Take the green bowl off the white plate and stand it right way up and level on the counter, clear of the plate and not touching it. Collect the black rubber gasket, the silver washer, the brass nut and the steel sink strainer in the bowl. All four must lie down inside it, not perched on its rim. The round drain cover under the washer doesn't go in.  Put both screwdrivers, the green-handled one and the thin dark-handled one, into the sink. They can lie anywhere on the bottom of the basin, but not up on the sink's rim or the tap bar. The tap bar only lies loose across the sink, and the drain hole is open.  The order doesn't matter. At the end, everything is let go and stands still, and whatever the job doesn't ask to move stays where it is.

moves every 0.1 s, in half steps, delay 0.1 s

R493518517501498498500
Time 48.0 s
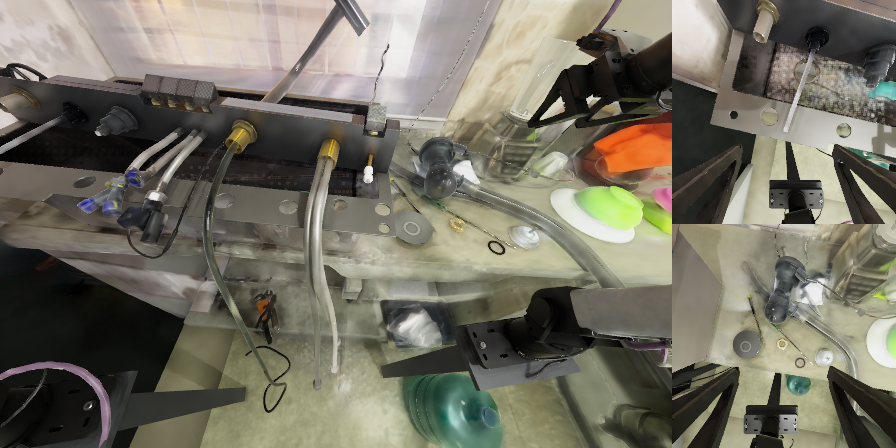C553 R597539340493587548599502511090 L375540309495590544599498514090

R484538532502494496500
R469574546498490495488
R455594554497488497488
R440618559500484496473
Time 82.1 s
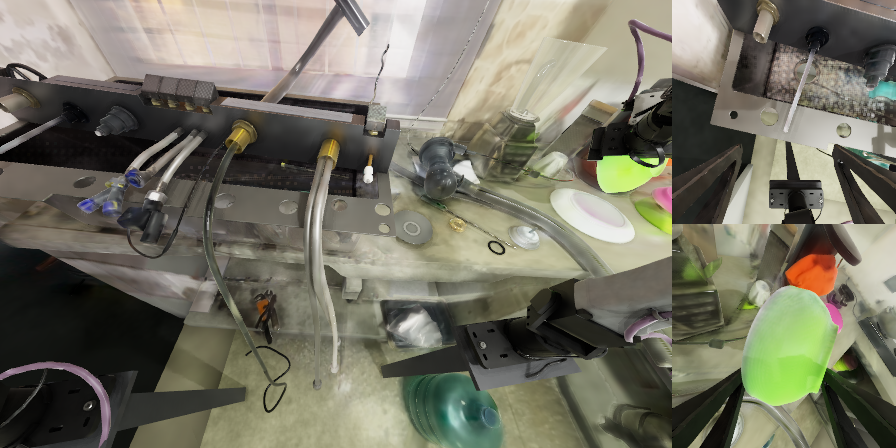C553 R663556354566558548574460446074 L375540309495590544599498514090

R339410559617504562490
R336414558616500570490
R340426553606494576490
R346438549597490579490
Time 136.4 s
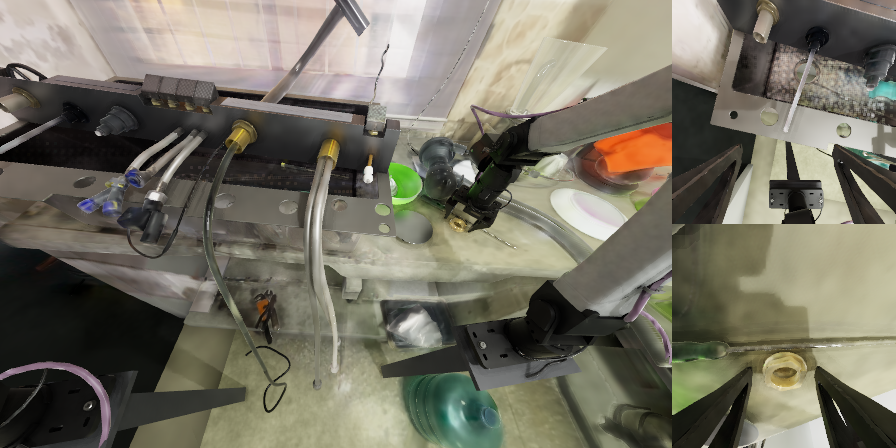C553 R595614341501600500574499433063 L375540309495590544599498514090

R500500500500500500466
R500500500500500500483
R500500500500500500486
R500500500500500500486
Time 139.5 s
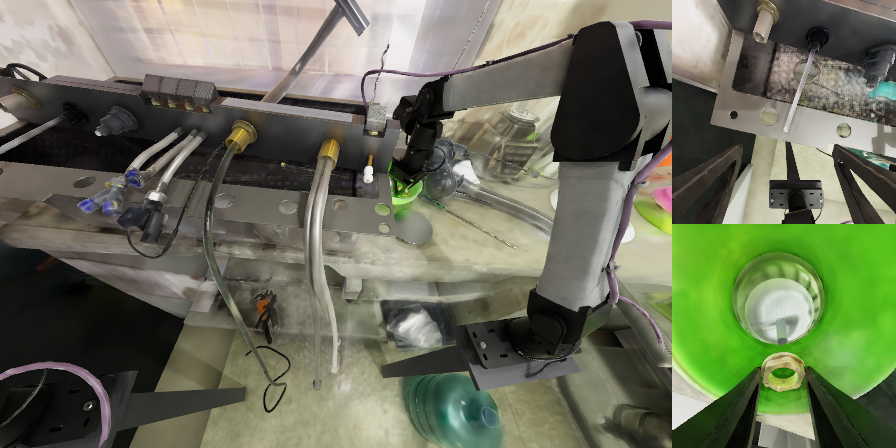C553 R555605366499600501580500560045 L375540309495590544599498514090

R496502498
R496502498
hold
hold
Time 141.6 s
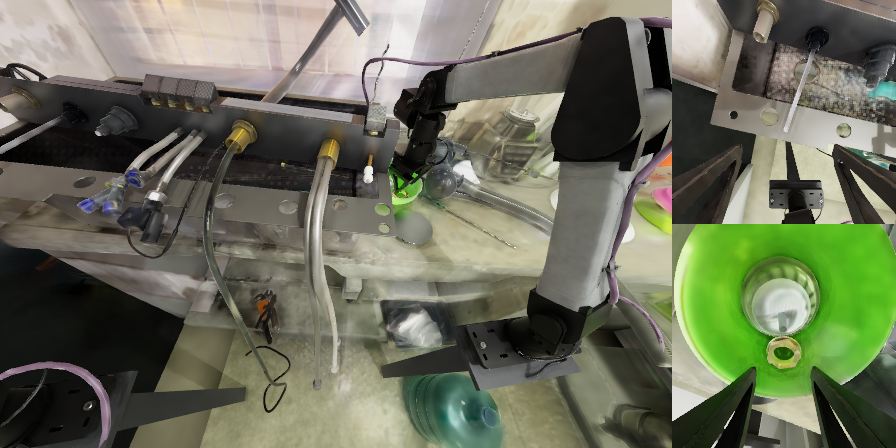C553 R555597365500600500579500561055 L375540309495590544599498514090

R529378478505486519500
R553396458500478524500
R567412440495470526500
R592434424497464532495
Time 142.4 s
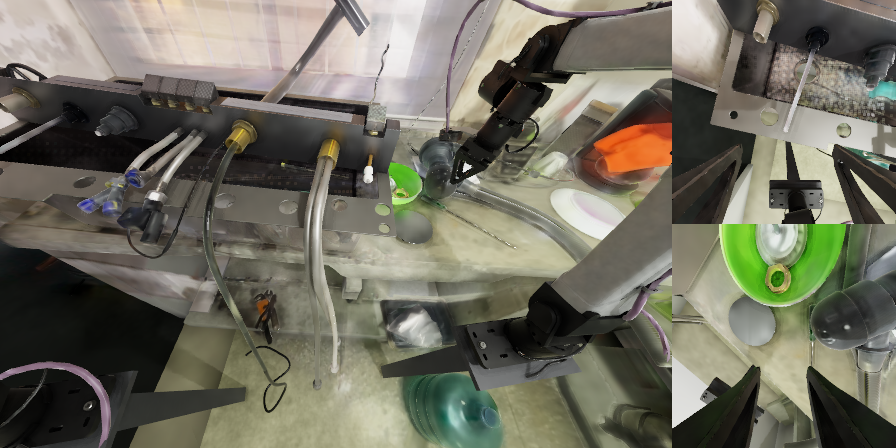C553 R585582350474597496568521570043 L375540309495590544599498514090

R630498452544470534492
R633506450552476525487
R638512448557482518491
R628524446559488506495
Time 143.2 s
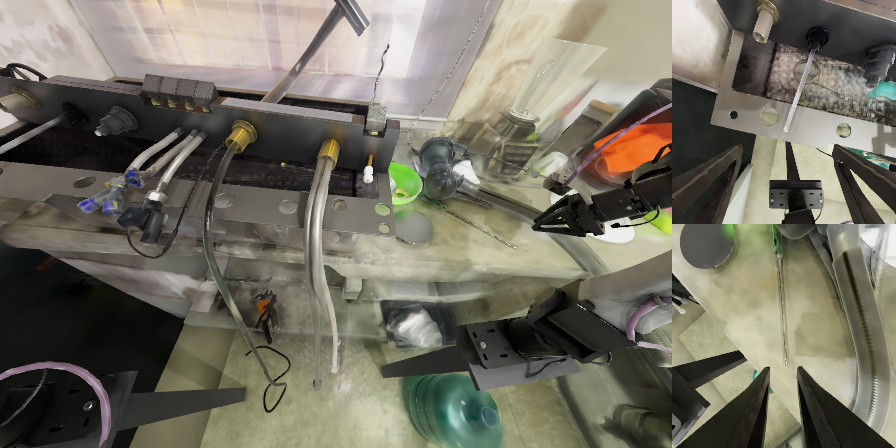C553 R626594329460588527569509572027 L375540309495590544599498514090

R480534522516488498500
R484518521512490498500
R488504517509492500500
R493496512508496501500
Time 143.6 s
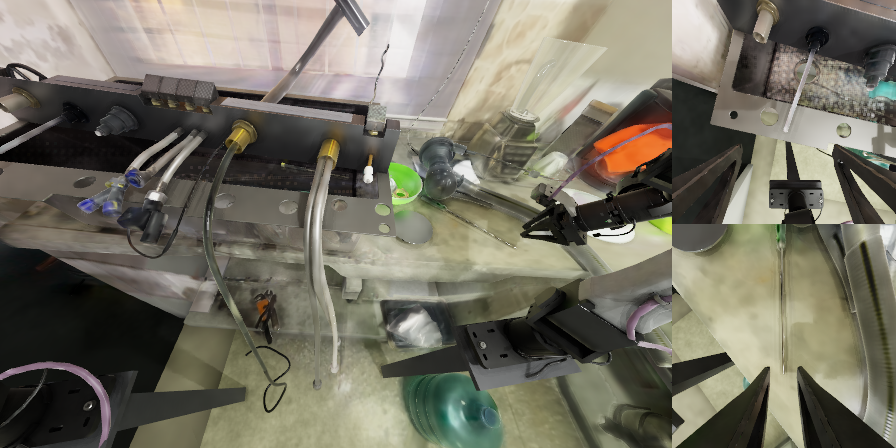C553 R624600330461587530566503575027 L375540309495590544599498514090

R492494508506496502500
R489494506505496504500
R488494503505496504500
R489494504505496504500
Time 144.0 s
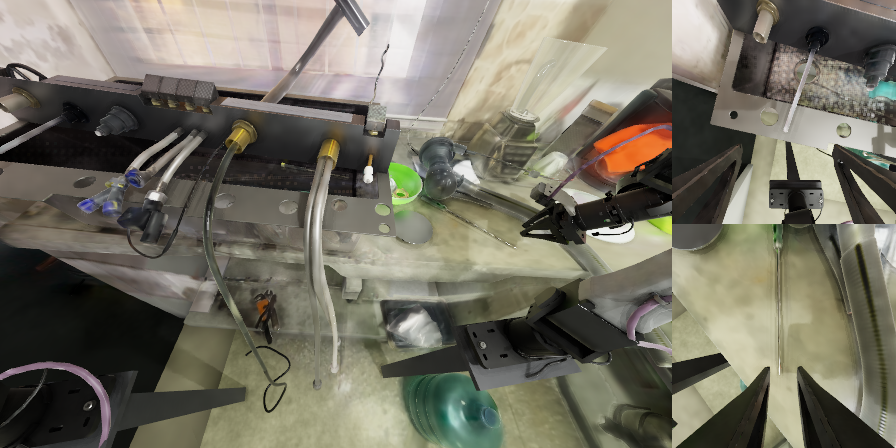C553 R625600331461587531565502576027 L375540309495590544599498514090

R490494502
R494496499
R494498498
R497498497
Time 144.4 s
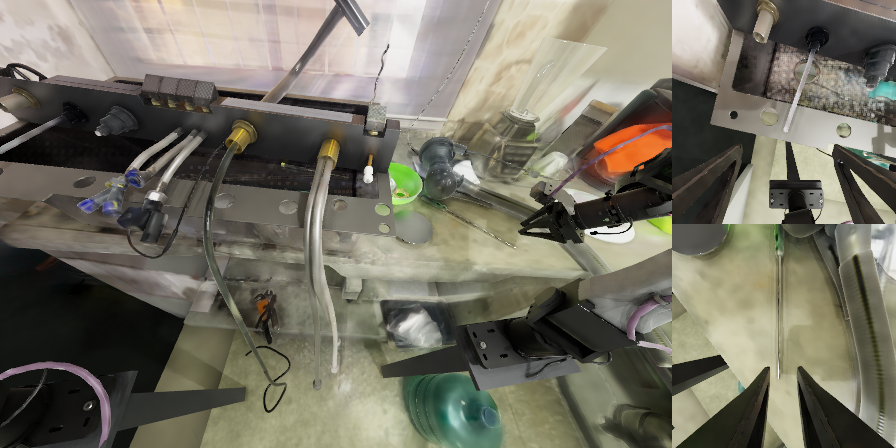C553 R624600331460586532564501577027 L375540309495590544599498514090

R497498497
R497498497
hold
hold
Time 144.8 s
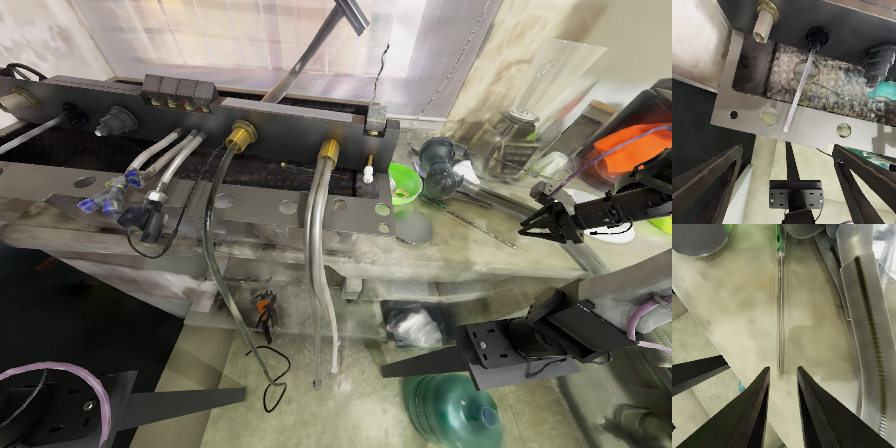C553 R623600331459585532564502577027 L375540309495590544599498514090

hold
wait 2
R499516508501502498500
R498534514502504496500
R489554521
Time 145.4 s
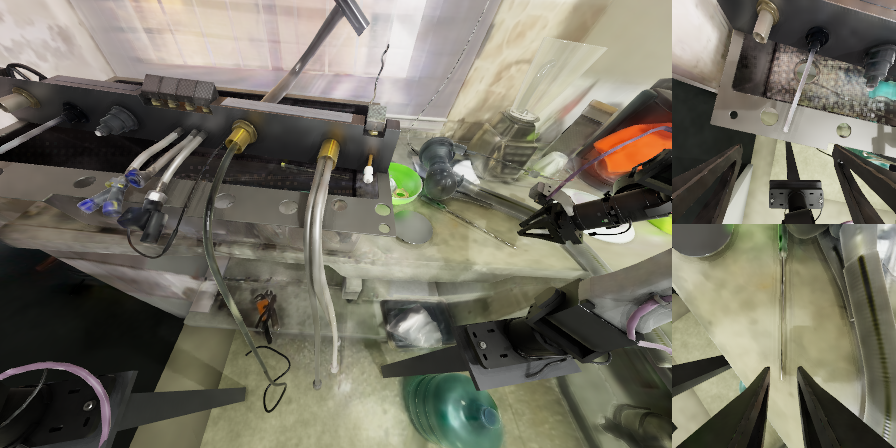C553 R622601331459585531564503577027 L375540309495590544599498514090

R485564529503506497500
R485564529501504498500
R491556526
R496540524503504497500
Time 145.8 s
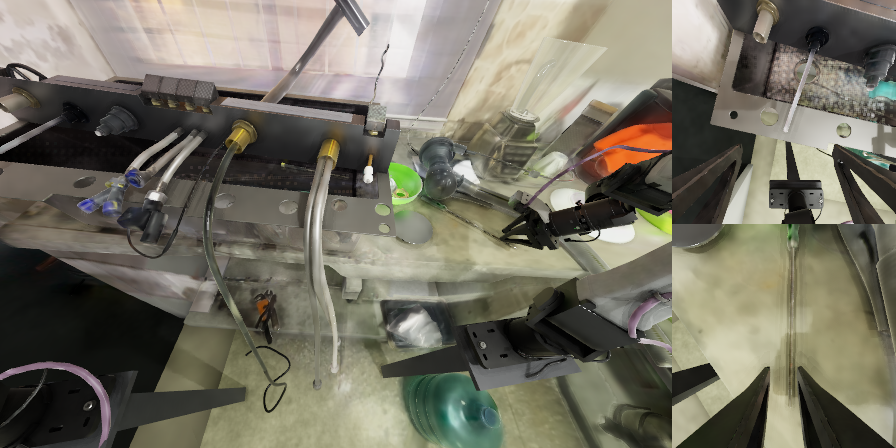C553 R617610332457586530563504578027 L375540309495590544599498514090

R498530519503504497500
R501522518
R502520516
R503516512
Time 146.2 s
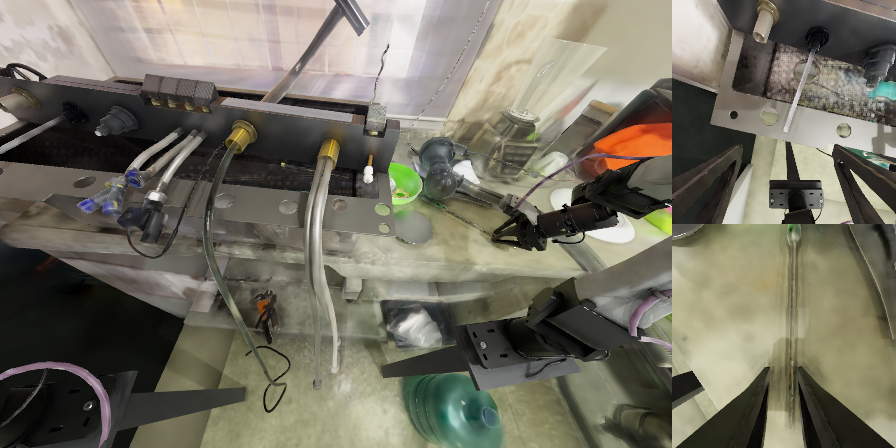C553 R615613334458586530563503578027 L375540309495590544599498514090

R504514511
R505510509
R504510506
R504510506
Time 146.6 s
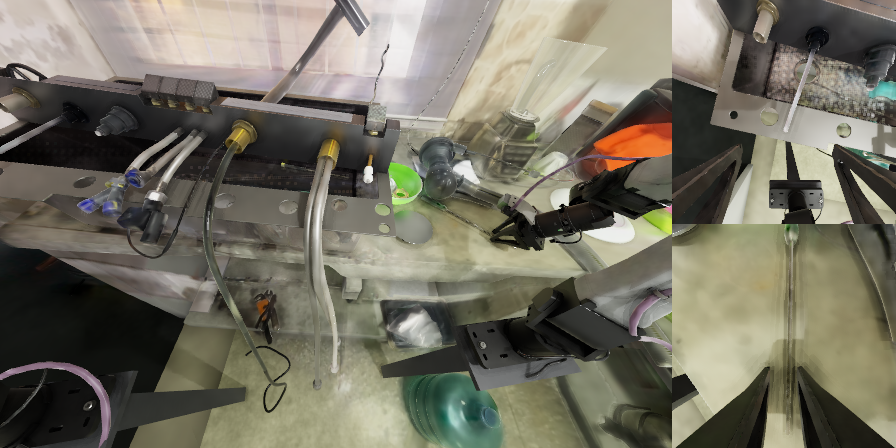C553 R615613334459586531563502578027 L375540309495590544599498514090

R504510506
R504508506
R503506503
R503506503
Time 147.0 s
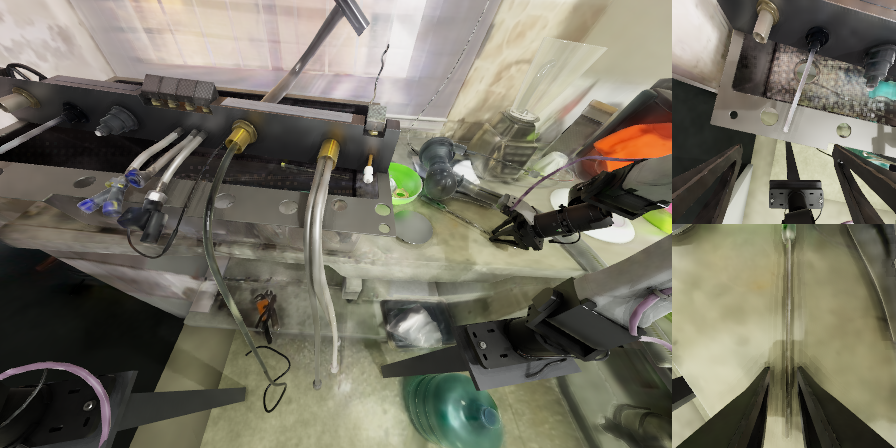C553 R615614335459585532564502577027 L375540309495590544599498514090

R504506502
R503506499
R503506499
R503506499
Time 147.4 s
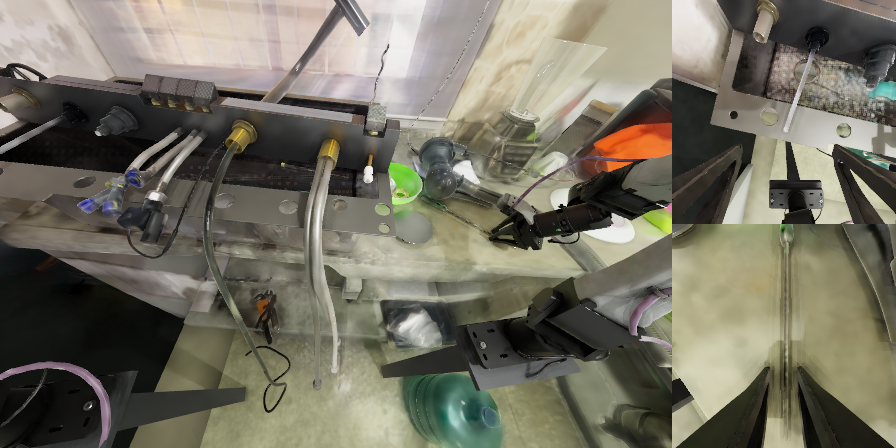C553 R615614335458585533564502577027 L375540309495590544599498514090

R503506497
R503504497497500497473
R503504497497500497473
R502506494497500497491
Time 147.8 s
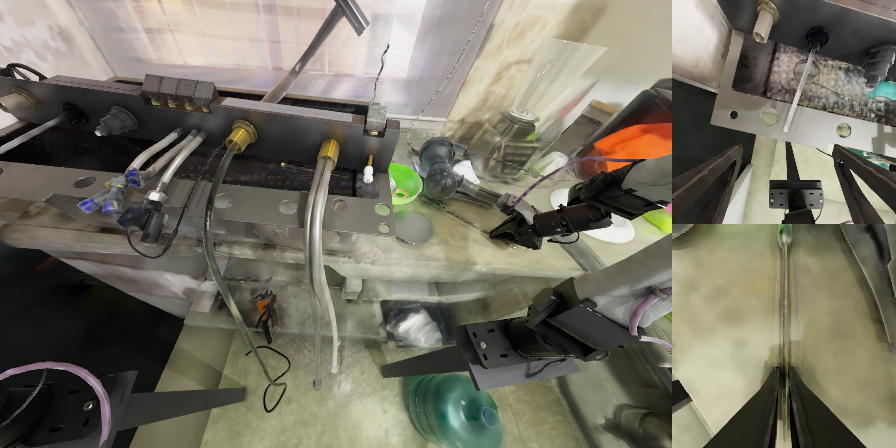C553 R615614336458585533564502577002 L375540309495590544599498514090

R504504495
R504504495
R504504495
R508490477500494496498
R510474456501488494498
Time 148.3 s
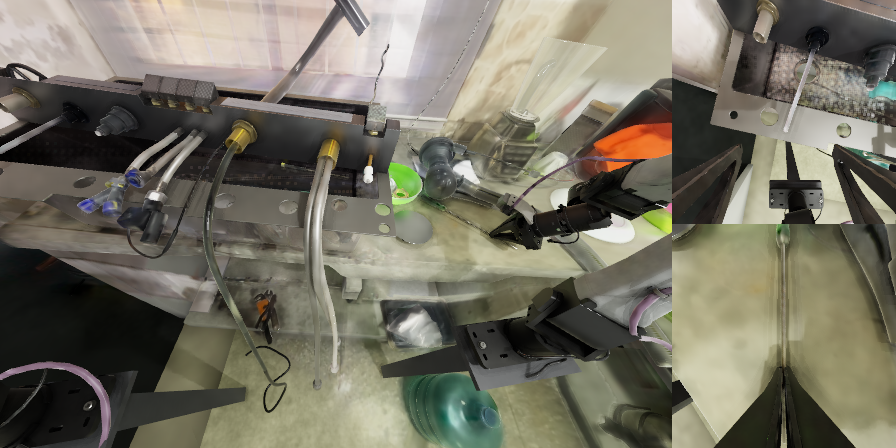C553 R615614336458585533564502577003 L375540309495590544599498514090

R513472445499486493498
R513472436499484493498
R510472441498484495498
R507472444499486497498
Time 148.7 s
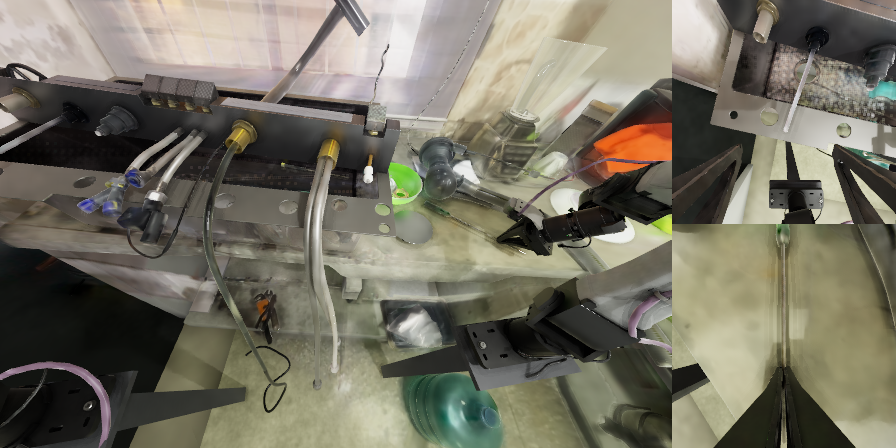C553 R618612329459586530561501580003 L375540309495590544599498514090

R512462453500488496498
R517452461502488496498
R507428468507488499498
R499408478514488504498
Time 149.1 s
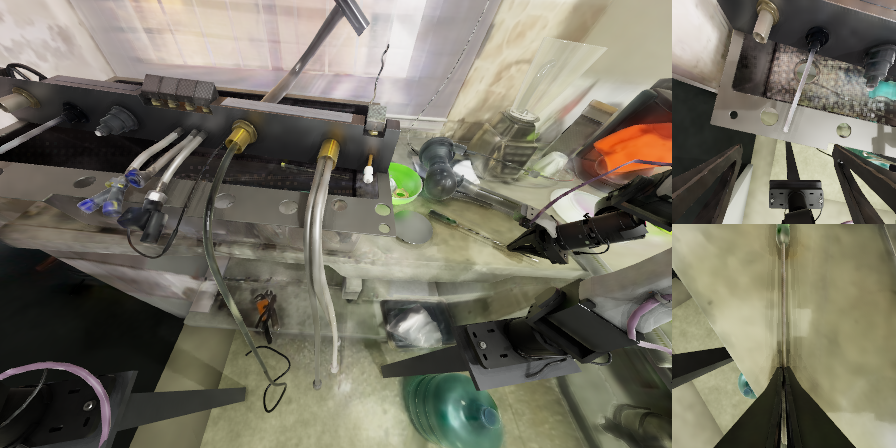C553 R620610323459587526558502582003 L375540309495590544599498514090

R475376492510490502498
R453356504506494501498
R439346515499504493498
R433348519492514488498
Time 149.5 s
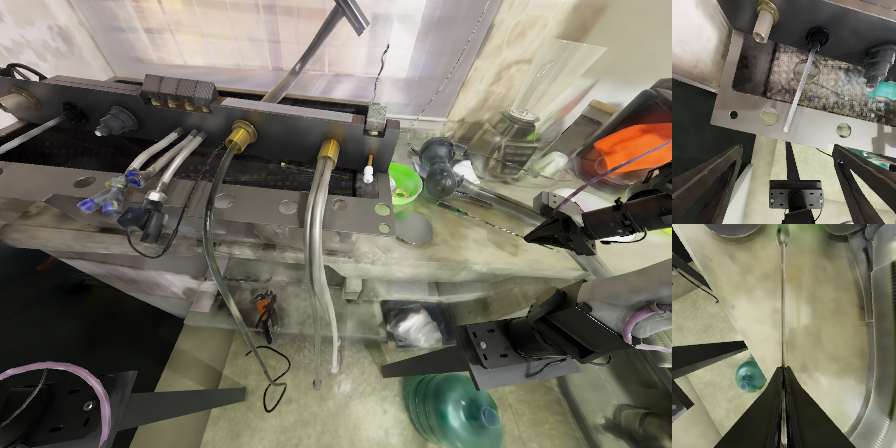C553 R618592324463588528553495584003 L375540309495590544599498514090

R428348521494526484498
R427344523497534481498
R421342527510534482498
R418340532520530485498
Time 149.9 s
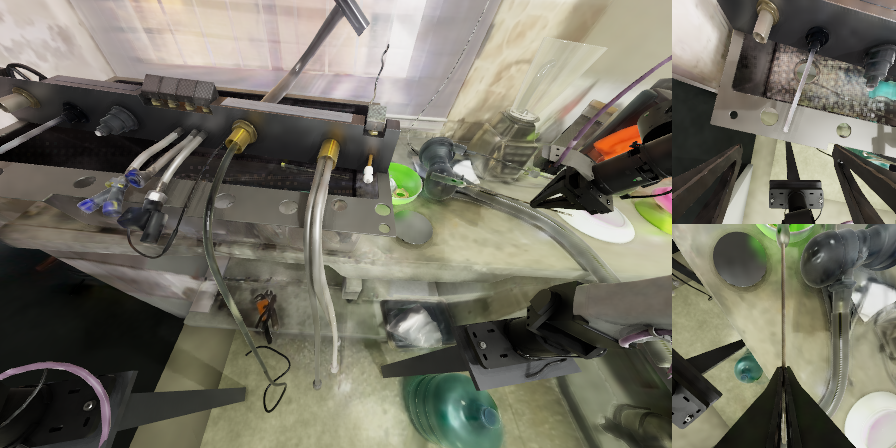C553 R606569331476592531556487582003 L375540309495590544599498514090

R419350530528526490498
R419358530533520495498
R432380527531516498498
R443396526530512502498
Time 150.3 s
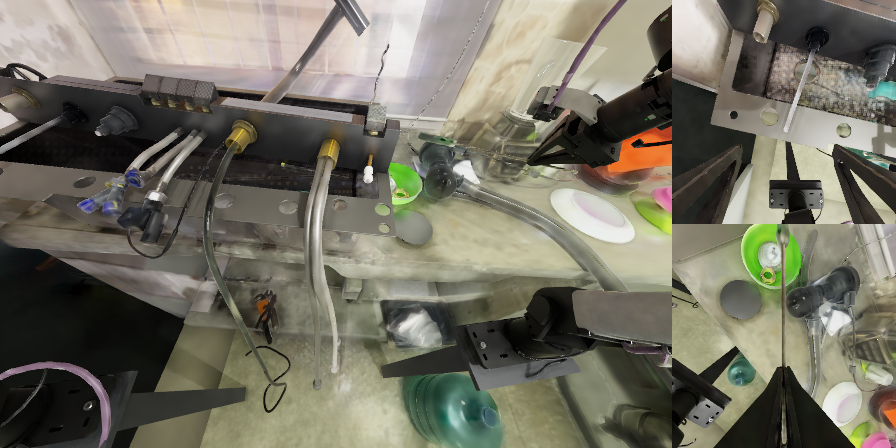C553 R590550337482589542557475578003 L375540309495590544599498514090

R460420522524510504498
R467436521520506504498
R483452514516506503498
R493462510514506502498
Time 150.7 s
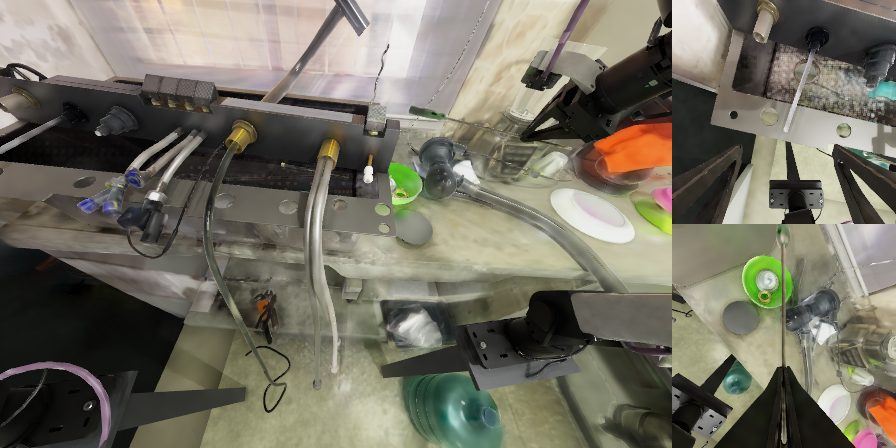C553 R584544340483587546559472576003 L375540309495590544599498514090

R501464507514504502498
R501462507516502503498
R499462506516502503498
R499462506516502503498
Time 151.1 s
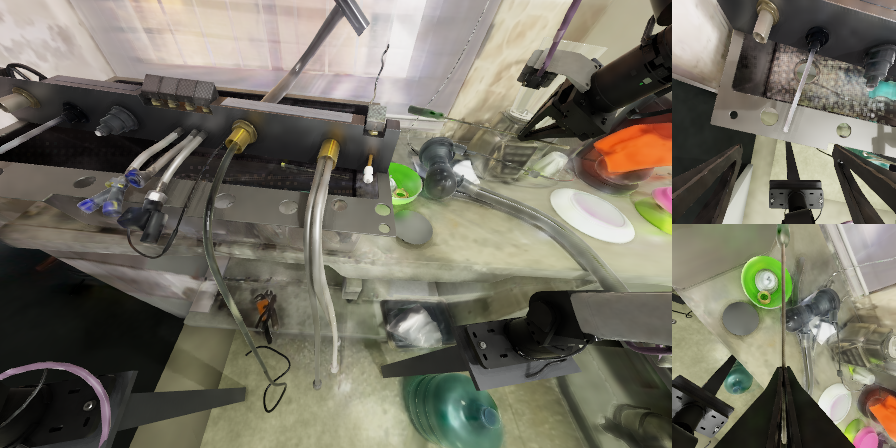C553 R584544340484587546560472575003 L375540309495590544599498514090

R499464506516502503498
R498470504514500502498
R499478502511500500498
R498488504506500501498
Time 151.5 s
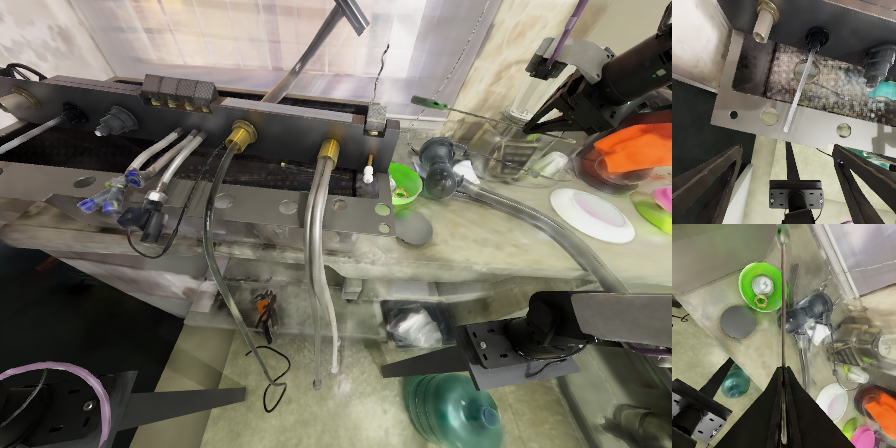C553 R584540340483585550560468573003 L375540309495590544599498514090

R499496506
R498502504
hold
hold
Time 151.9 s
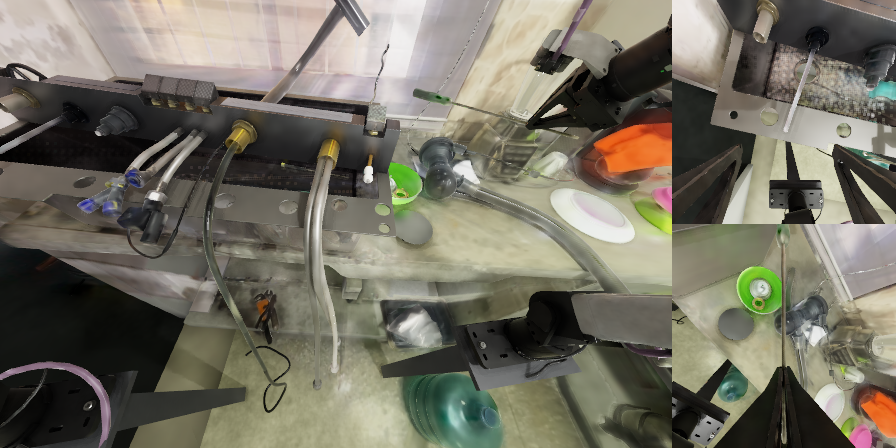C553 R584539341483583553561467572003 L375540309495590544599498514090

hold
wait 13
R488502519499498502498
R478500536499496502498
R446484559505484498498
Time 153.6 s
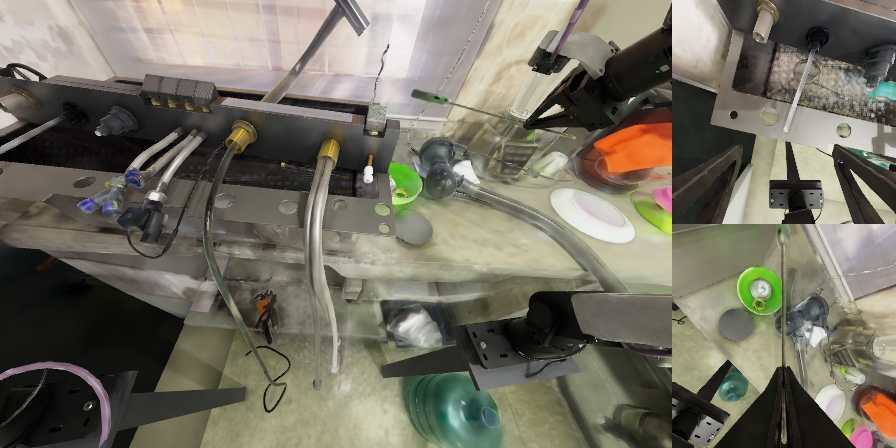C553 R582541342482585550560469574003 L375540309495590544599498514090

R423458573518476495498
R394450583523462486498
R380458586524452480498
R372480589521448472498
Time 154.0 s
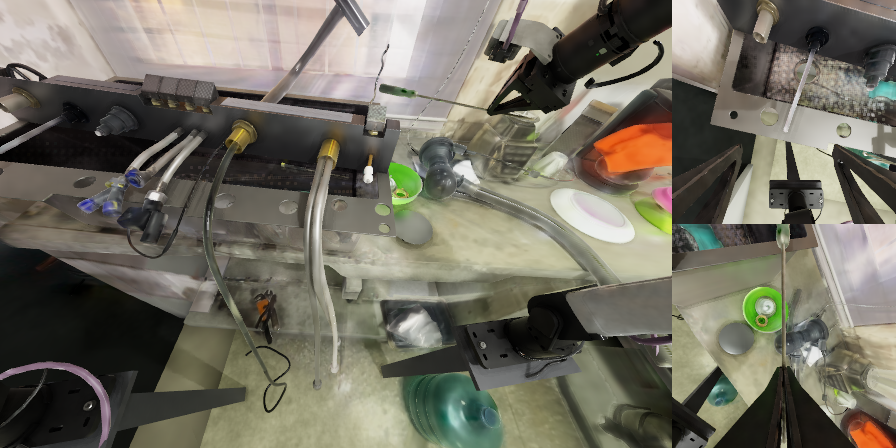C553 R565537354476583550543463582003 L375540309495590544599498514090

R369500592521448466498
R376514586520450463498
R382518582522452464498
R399520572523458466498
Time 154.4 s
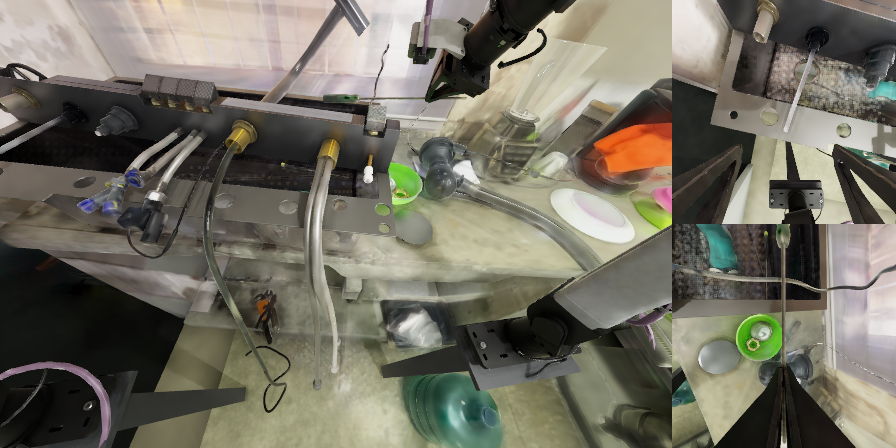C553 R540542367475584547511454588003 L375540309495590544599498514090

R411520566522462470498
R424516554521466476498
R430510550519470480498
R437510545518474484498
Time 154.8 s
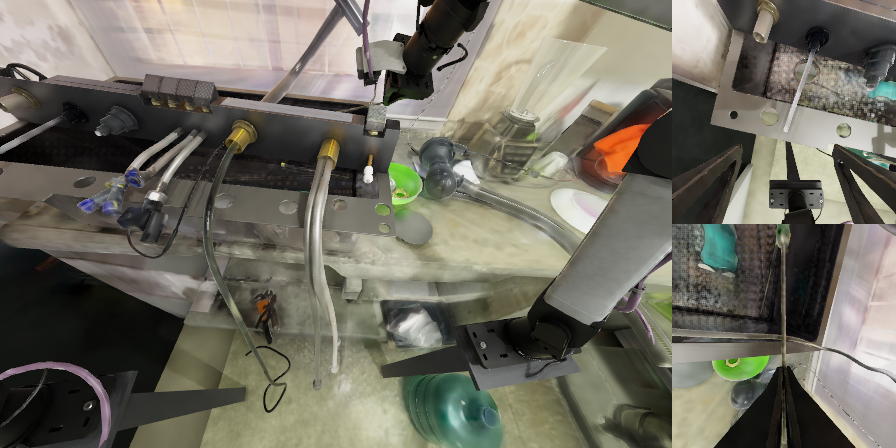C553 R525548374476584548488448585003 L375540309495590544599498514090

R438508543519474486498
R439510539518476488498
R438514538516476489498
R433518539515476491498
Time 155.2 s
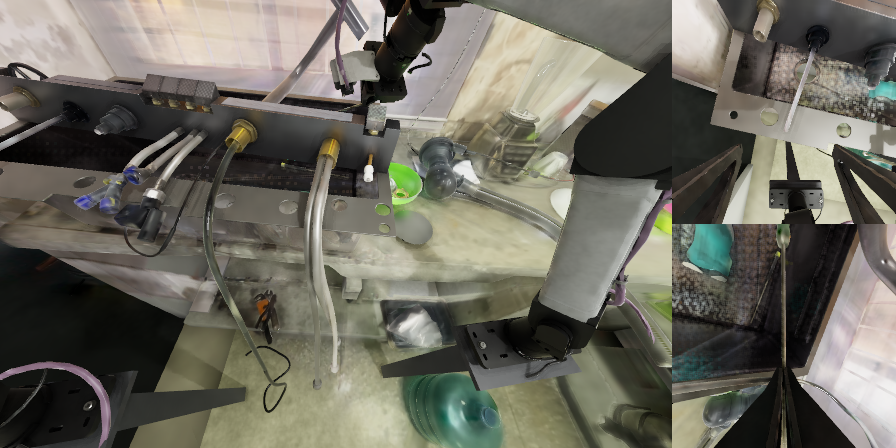C553 R514551379474583550475444579003 L375540309495590544599498514090

R431520538517474492498
R431522533516474494498
R430522531515472496498
R430524526512472498498
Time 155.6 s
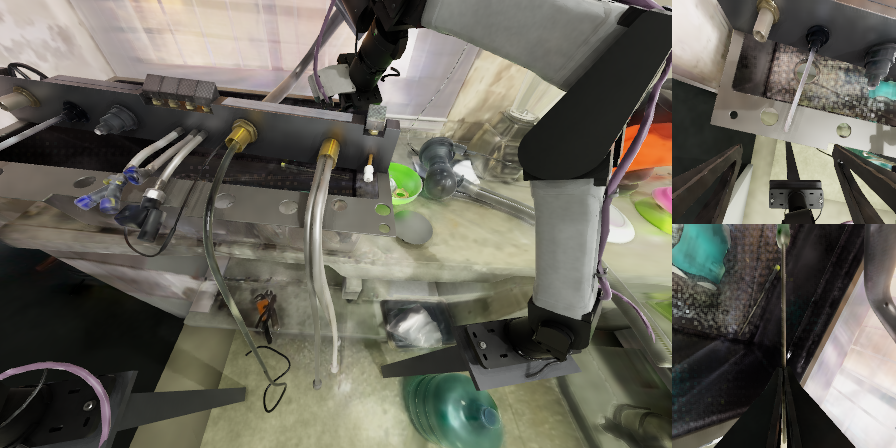C553 R502557383470581551464441572003 L375540309495590544599498514090

R428530521509470500498
R437540514504472500498
R443548510503474499498
R462558503494480498498
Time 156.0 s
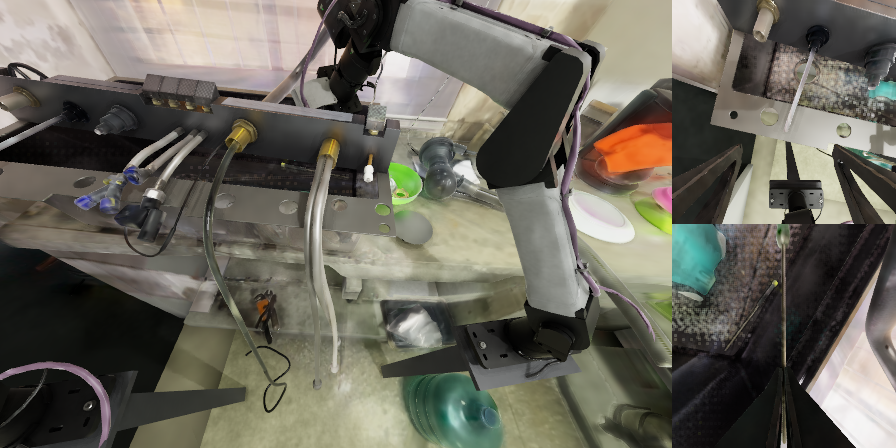C553 R493565385465581548455441567003 L375540309495590544599498514090

R476562500487484499498
R504570502478492499498
R526580500470500500498
R535582495466504498498
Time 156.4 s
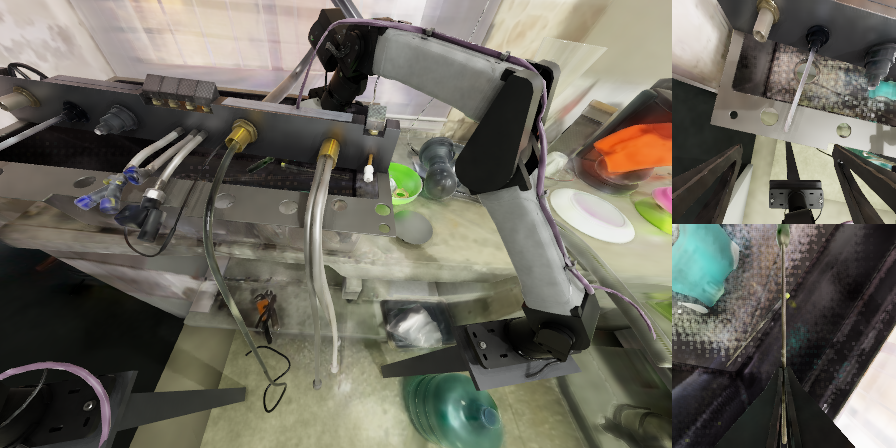C553 R489575384463584539450446568003 L375540309495590544599498514090

R537588494461508499498
R535590489465510496498
R527586483467508496498
R520572478471506496498
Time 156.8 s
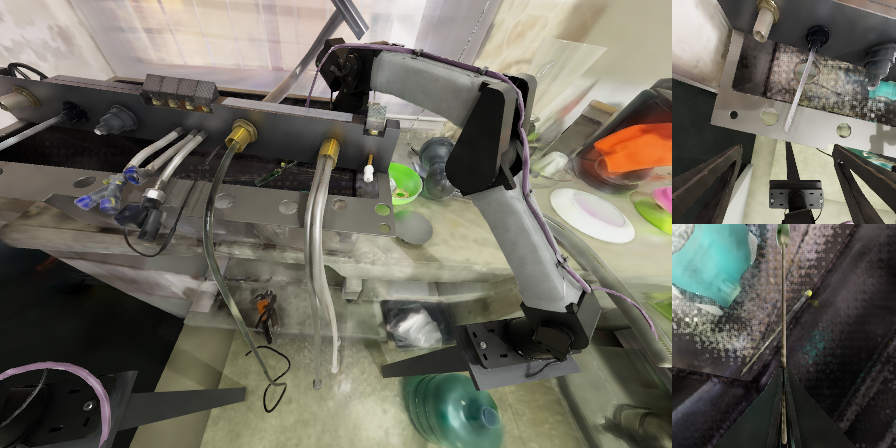C553 R494587385466589529453457577003 L375540309495590544599498514090

R518568477471506496498
R516558479476506494498
R513544480481504494498
R508520482486504496498
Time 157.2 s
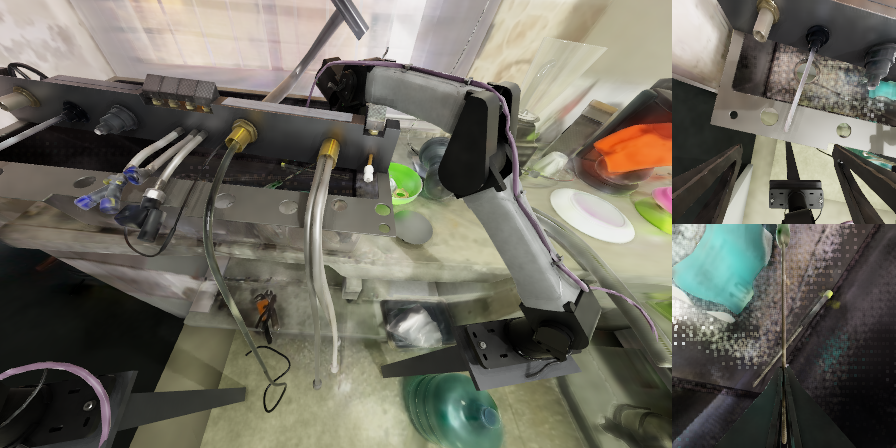C553 R494594383466591523455463581003 L375540309495590544599498514090

R505514483491502496498
R508514486491502496498
R507514488492502494498
R508514486492500494498
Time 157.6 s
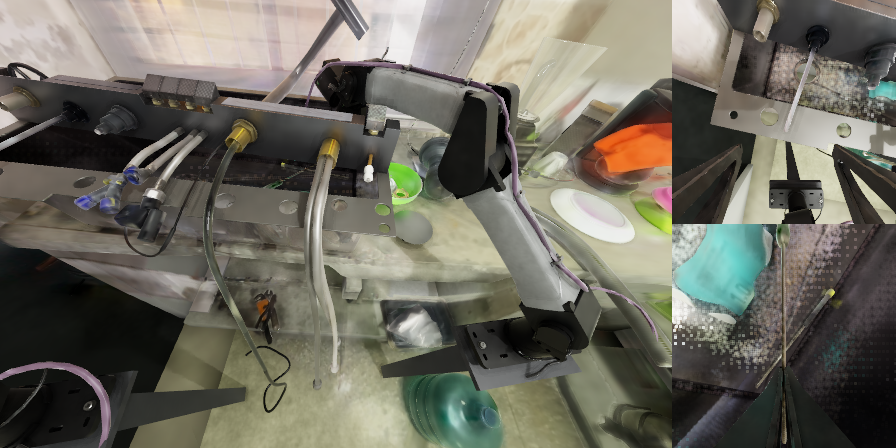C553 R494594382467592522456464582003 L375540309495590544599498514090

R507512488493500495498
R507512488493500495498
R509512489493500495498
R509512489493500495498
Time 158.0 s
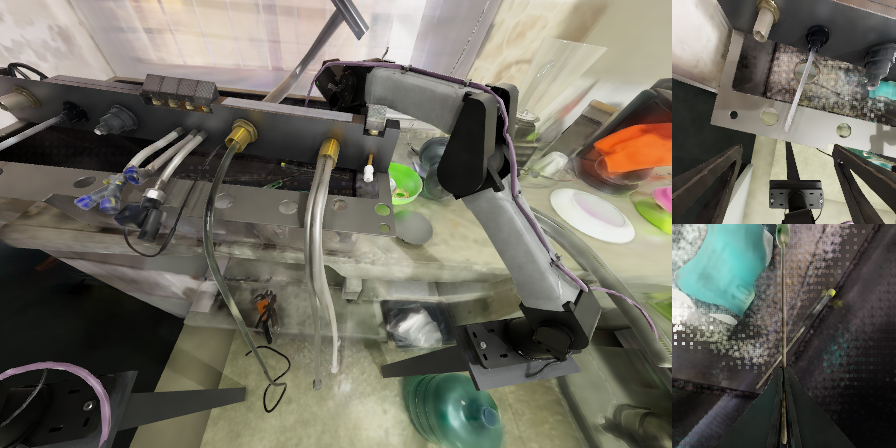C553 R494594382467592522456465583003 L375540309495590544599498514090

R507512490495500496498
R506510492495498496498
R505510493
R505510493
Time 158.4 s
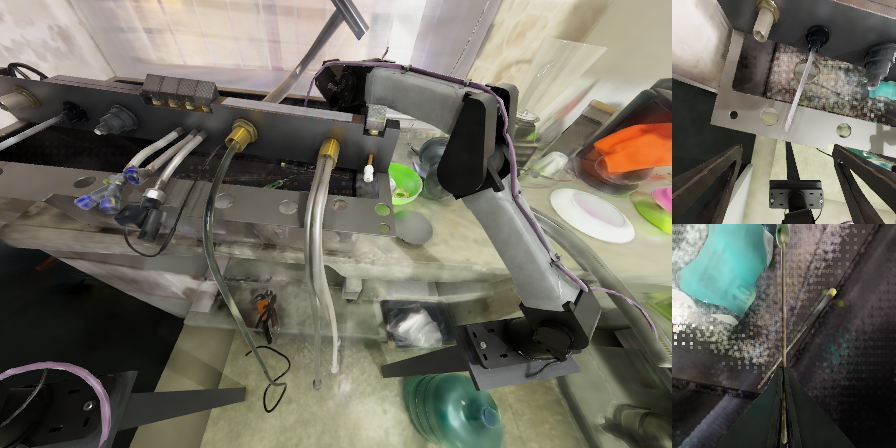C553 R494594382467592521457465583003 L375540309495590544599498514090

R504510495
R504510495
R504508495
R504508495
R504508495
R504508495
R504508495
R504508495
R503508497
R503508497
R503508497
R503506497
R503506497
R503506497
R503506497498500499524
R503506497498500499524
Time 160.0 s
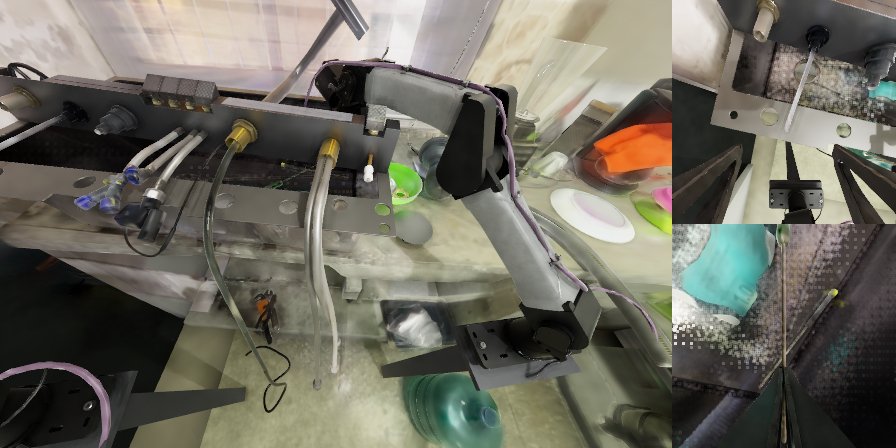C553 R495595381468593520455467583009 L375540309495590544599498514090

R499500502500502500517
R487480516508504508500
R482476521510504511500
R483476519509504510500
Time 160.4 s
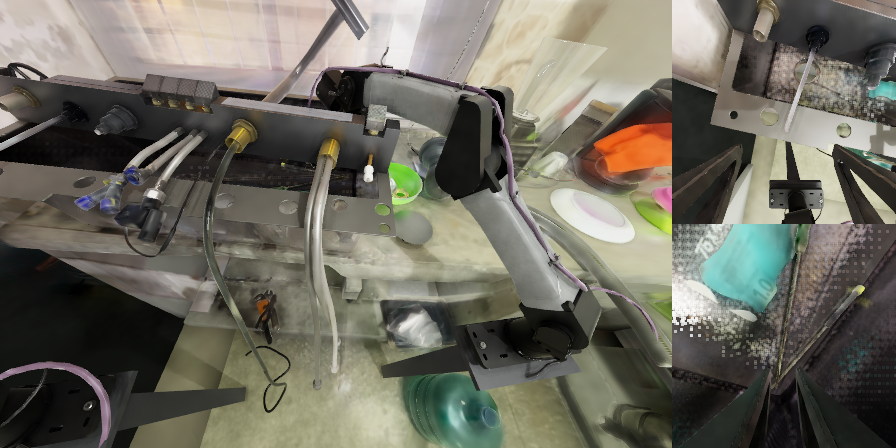C553 R497598379472595515453473584025 L375540309495590544599498514090

R484478517509504508500
R489480510506504507500
R492482508504502506500
R494484504
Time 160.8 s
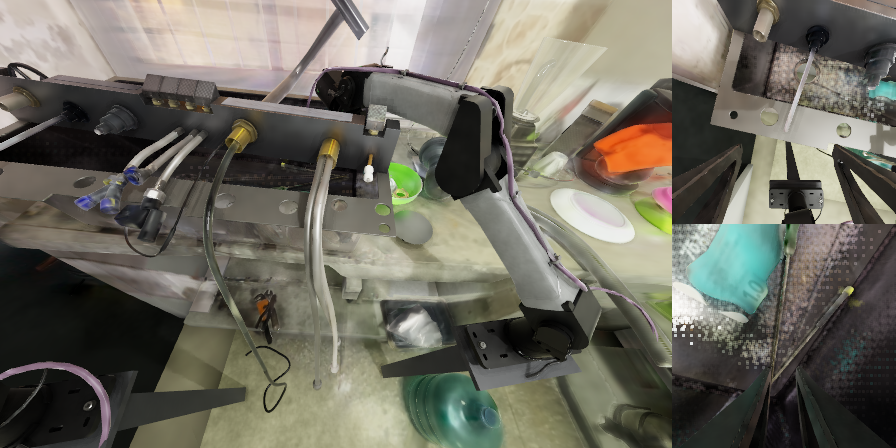C553 R495597381470594518454469584025 L375540309495590544599498514090

R497486503
R497486501
R497488501
R500492500
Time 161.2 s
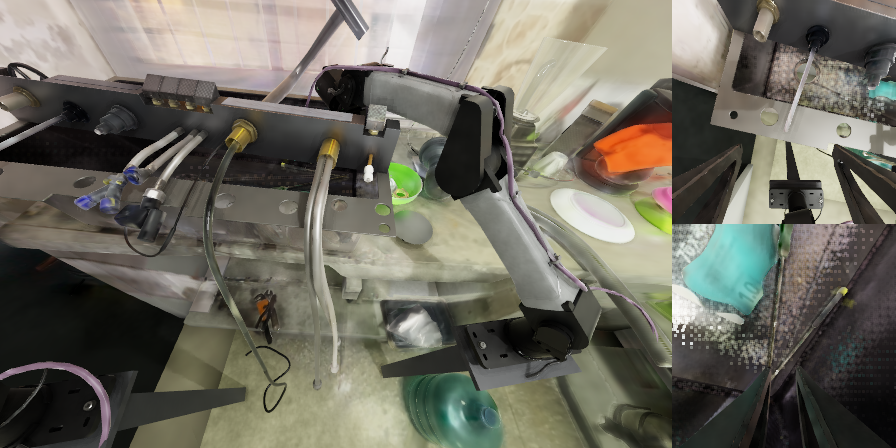C553 R495596381469593519455468583025 L375540309495590544599498514090

R501494498
R503500497
R504502495
R504502495
R504502495
R504502495
R503502497
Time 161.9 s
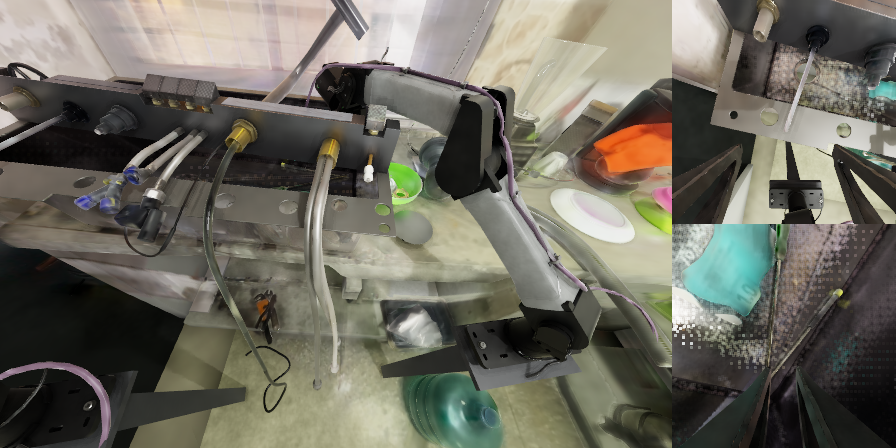C553 R495596381468593519455467583025 L375540309495590544599498514090

hold
R503496499
R502496501
R502496501
